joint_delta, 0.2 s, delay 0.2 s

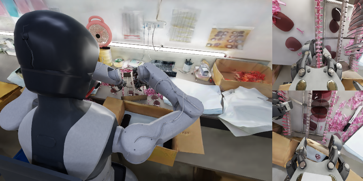R joints 9 -42 6 -100 -4 24 74, 498 -167 267, 35 19 -92, 47 -88 0, 77. L joints 144 92 -133 -82 -114 35 14, 547 -4 203, 54 -6 -84, 30 -92 26, 16. Camera -181 -279 935, 68 15 -71, 22 -98 0

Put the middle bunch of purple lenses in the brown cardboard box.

R512433494567494551497501 L500500500500500500500484
